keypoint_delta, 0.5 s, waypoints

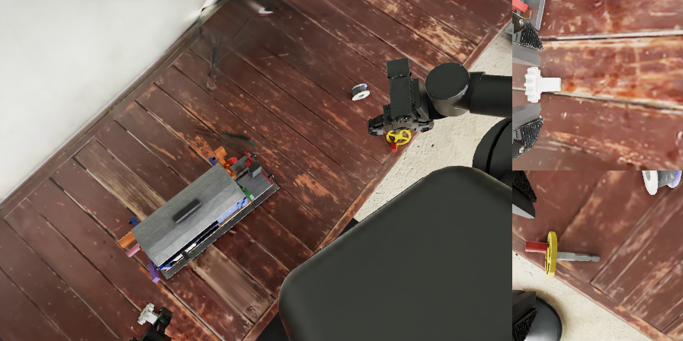R 406 886 359, 36 93 7, 93 -36 -5, 82. L -252 886 -149, -23 96 17, -59 0 -81, 45. Camera 953, 0 96 27, 100 0 0

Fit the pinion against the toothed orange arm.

R501501500505498501496499502 L491542507497499497501499505
